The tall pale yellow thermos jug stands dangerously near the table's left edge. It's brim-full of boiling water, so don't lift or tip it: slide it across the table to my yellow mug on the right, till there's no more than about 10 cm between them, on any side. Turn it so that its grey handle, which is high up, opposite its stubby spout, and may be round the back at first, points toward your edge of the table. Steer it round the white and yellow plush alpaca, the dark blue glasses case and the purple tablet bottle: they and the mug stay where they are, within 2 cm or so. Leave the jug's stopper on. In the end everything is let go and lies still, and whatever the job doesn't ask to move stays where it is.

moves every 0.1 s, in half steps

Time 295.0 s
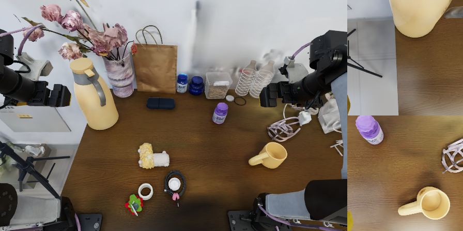C549 R585597350503589546600497500095 L409597351503588547600499497094

R511500497500508503500 L496510507507510501500
R524500495500516503500 L492522517511520503500
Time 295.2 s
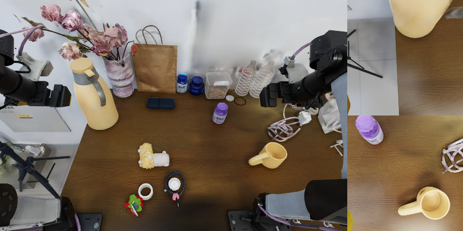C549 R586597350503589546600497499095 L409599352503588547600499496094

R539500491500522503500 L488536527520530500500
R551500488500526503500 L487538540530538498500
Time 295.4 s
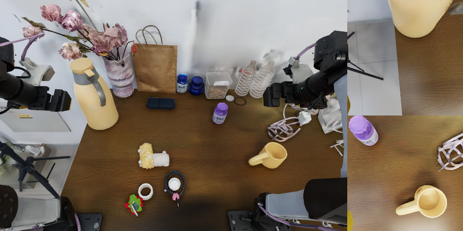C549 R588597350505589546600497495095 L407602352505588547600499493094

R558500483500528503500 L487538548538544495500
R559500482500528503500 L490534557544548495500
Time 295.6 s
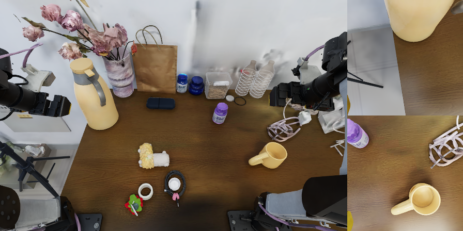C549 R593597349508589545599497488095 L405608354510586551599497486094

R556500479500528503500 L492530564548552493500
R555500478500528503500 L493528565549554492500
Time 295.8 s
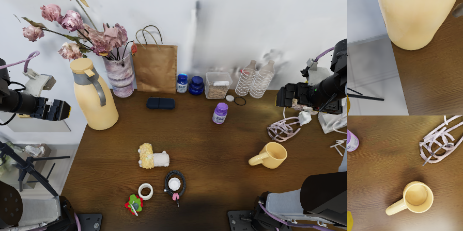C549 R599597347512589544598498478095 L403613358518580557596497474094

R555500475501528501500 L493528565549554489500
R556500473501528501500 L493536565546554486500
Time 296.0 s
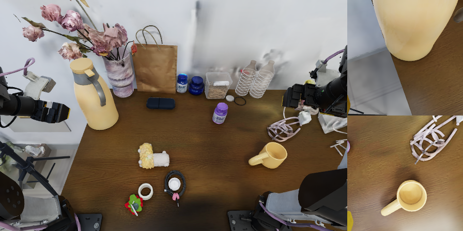C549 R603597345515589543596498471095 L402617362527574562593496464094

R554500469501528501500 L494538561545554485500
R553500468501528501500 L497536558546554483500
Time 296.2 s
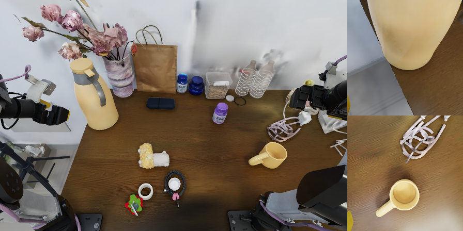C549 R607597343518589542594498465095 L401621365534569563590495456094

R550500468501526501500 L496534554546554481500
R547500468501526501500 L497534550545554479500
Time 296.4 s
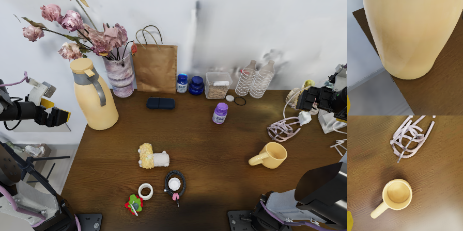C549 R613597339522589540590498457095 L399627370547561564582495444094

R539500471501522501500 L501534548542552476500
R532500475501518501500 L503524549545550476500
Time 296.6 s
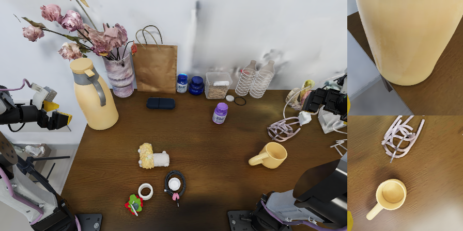C549 R615597337524589539588498452095 L398632372555556561577493437094

R518500487501512501500 L510514551543546475500
R508500494501506501500 L517510543538542475500
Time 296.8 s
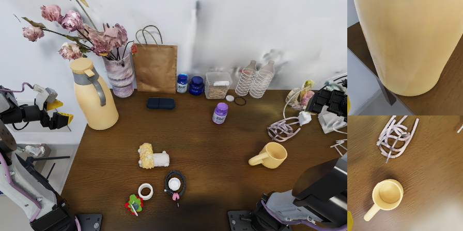C549 R617597336525589538586498449095 L397636378566547559567497426094

L520500528528530477500
L529496519522526477500
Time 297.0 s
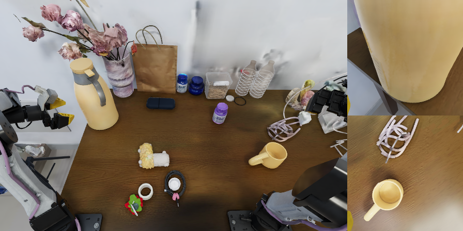C549 R617597336525589538586498449095 L397638381571542556562500421094

L531492516518522478500
L532494519515522478500
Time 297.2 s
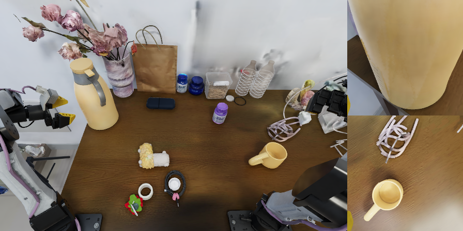C549 R617597336525589538586498449095 L398639382574539555559502419094

L530498515509518479500
L524494507505512480500
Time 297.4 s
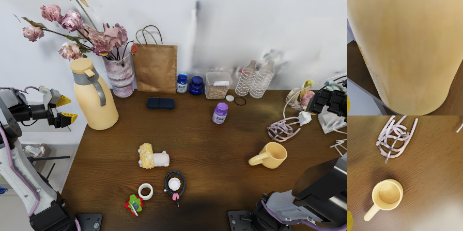C549 R618597336525589538586498448095 L399640384578536552554503416094

L521492504505510480500
L520490505505510480500
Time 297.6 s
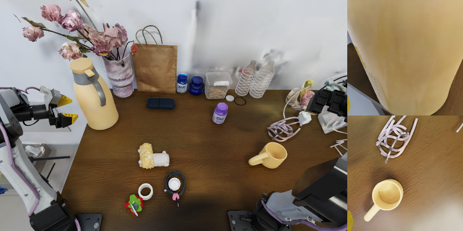C549 R618597336525589538585498448095 L400641385580534550552504415094

L520494508504510479500
L521498507501510479500
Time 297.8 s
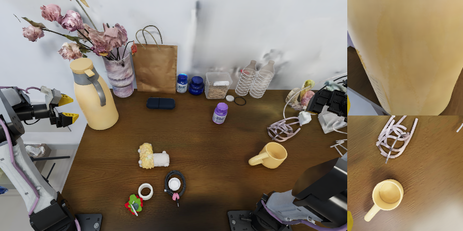C549 R618597336525589538585498448095 L400641386581533549550504414094

L521496504500508480500
L518492501500506480500
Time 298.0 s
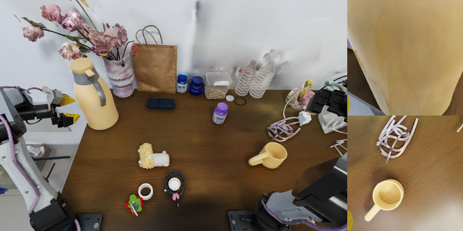C549 R618597336525589538585499448095 L401642386583531547548504412094

L516486498500502483500
L514486497498500484500
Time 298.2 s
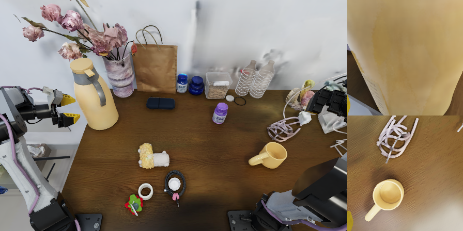C549 R618597336525589538585499448095 L401642386583531546547504412094

L511486497498500484500
L511486497498500484500
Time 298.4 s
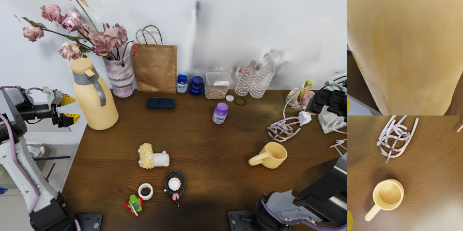C549 R618597336525589538585499448095 L401642386583530546547504412094

L511486497497500483500
L513486498497500483500
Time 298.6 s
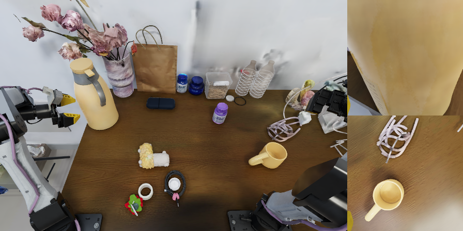C549 R618597336525589539585499448095 L401642386584530546547504412094

L511486500497498483500
L510488498495498485500
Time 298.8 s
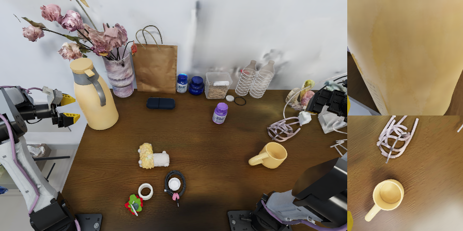C549 R618597336525589539585499448095 L402642386584530546547504412094

L510488498495498485500
L510490498497498486500
L510490498497498486500
L511490497497498486500
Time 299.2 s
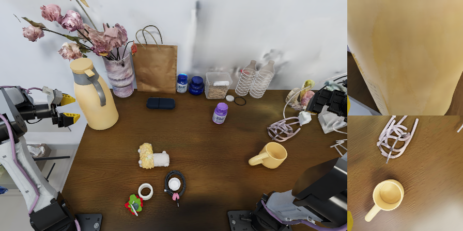C549 R618597336525589539585499448095 L401642386584530546547505412094

L511490497495500485500
L511490497495500485500
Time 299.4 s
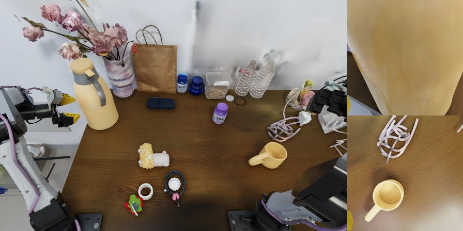C549 R618597336525589539585499448095 L401642386584530546547505412094

L513488495495500485500
L511490497495498485500
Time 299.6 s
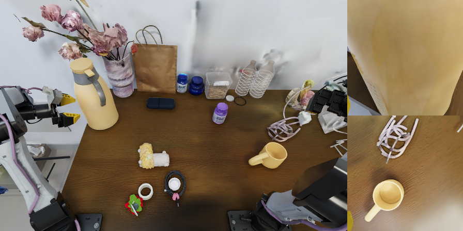C549 R618597336525589539585499448095 L401642386584530546547505412094

L511490497495498485500
L511490497495498485500
L511490497497498486500
L511490497495498485500
L511490497495498485500
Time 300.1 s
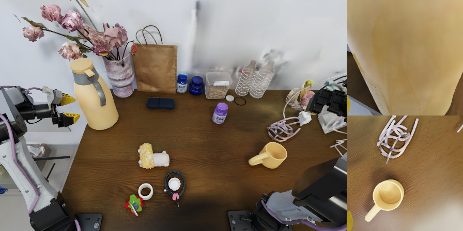C549 R618597336525589539585499448095 L401642386584530546547505412094

L511490497495500485500
L511490497495500485500
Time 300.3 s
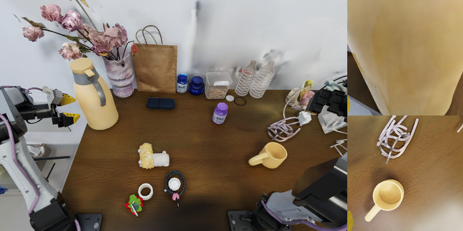C549 R618597336525589539585499448095 L401642386584530546547505412094

L511488497495498485500
L511490497495498485500
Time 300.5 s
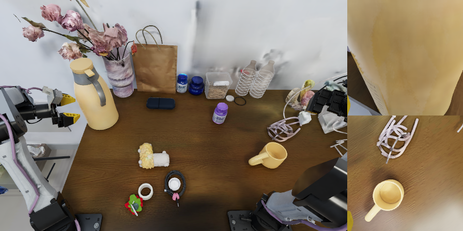C549 R618597336525589539585499448095 L401642386584530546547504412094

L511490497495498485500
L518490501497500486500
L524490504497500486500
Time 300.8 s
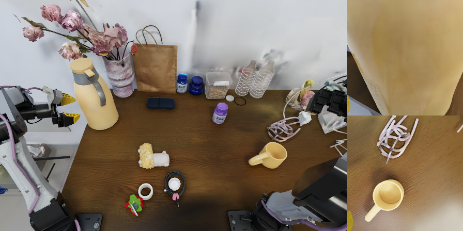C549 R618597336525589539585499448095 L401642386584530546547505412094

L534490508495502485500
L541488509495504485500
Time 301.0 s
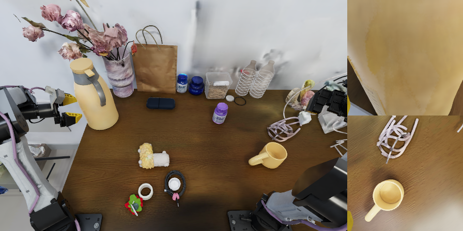C549 R618597336525589539585499448095 L404643387584530545546504411094

L548484510497506486500
L553484509497506486500
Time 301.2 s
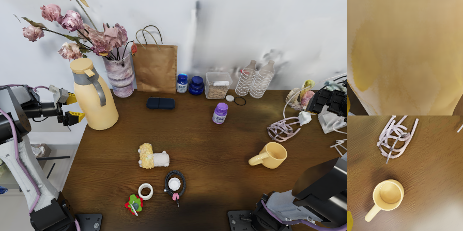C549 R618597336525589539585499448095 L406643388585530543544504410094

L560484504497510486500
L567482503497512486500
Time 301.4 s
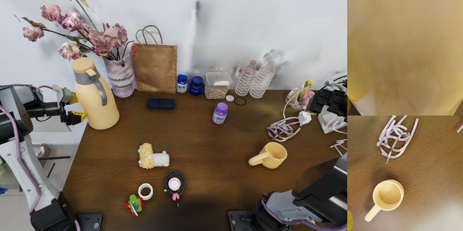C549 R618597336525589539585499448095 L409643389586530541542503409094

L585480501498518487500
L600480499497522486500
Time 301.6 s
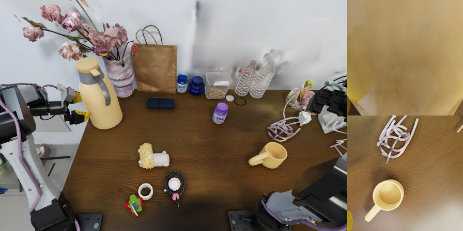C549 R618597336525589539585499448095 L414643390588530538539504408095

L612480493495524487500
L613480489495524487500
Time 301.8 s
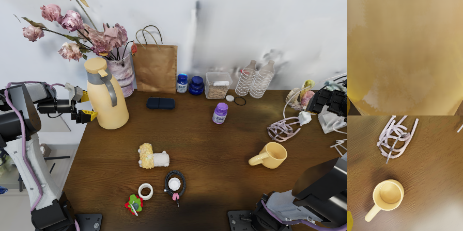C549 R618597336525589539585499448095 L422643391590529532533505406095

L585482487493518487500
L584482481491518489500
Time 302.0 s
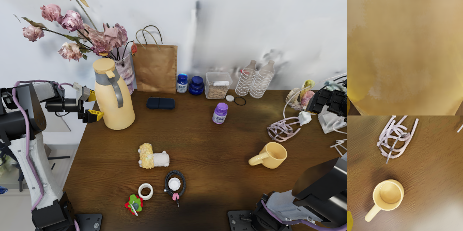C549 R618597336525589539585499448095 L428643391592528528527505404095

L587482478491520489500
L579482478491516489500
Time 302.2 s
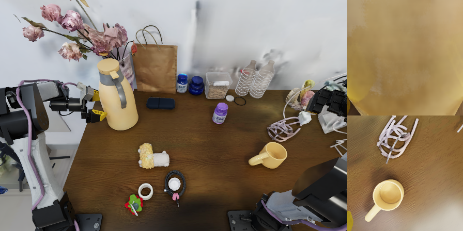C549 R618597336525589539585499448095 L431643390592528525525505403095

L591482474490520490500
L598482469491522492500
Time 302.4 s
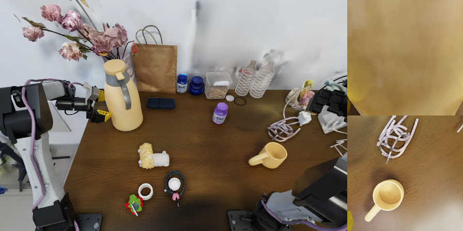C549 R618597336525589539585499448095 L437643390594528521520505402095

L584482470491520492500
L591482465491520492500
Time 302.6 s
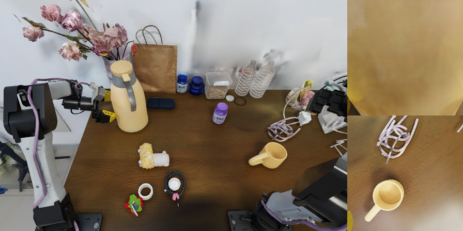C549 R618597336525589539585499448095 L443643389595528516515505401095

L594482463488520492500
L580482466490518493500
